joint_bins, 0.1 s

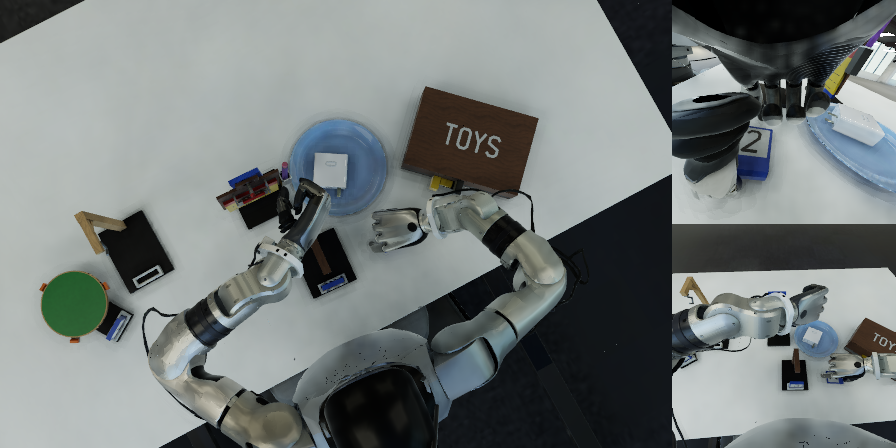R joints -20 -66 44 2 -78 -47 -24, 206 -147 14, 0 4 -100, -18 -98 -4, 65, tips -12 -53 139, -14 -133 135, 5 -76 88, 19 -80 86, 30 -85 75. L joints -62 44 -52 -24 80 -27 -30, 330 -17 219, 87 10 -48, 5 -99 -11, 21, tips -1 79 134, -4 114 133, 7 79 84, 22 81 85, 36 82 77. Camera 183 -22 1339, 6 -3 -100, -40 -92 0

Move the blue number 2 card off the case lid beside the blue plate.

128 125 126 123 134 127 133 209 128 128 128 128 128 128 128 128 128 128 128 128 128 128 128 128 128 128 128 128 128 128 73 128 128 128 128 128 128 128 128 128 128 128 128 128 128 128
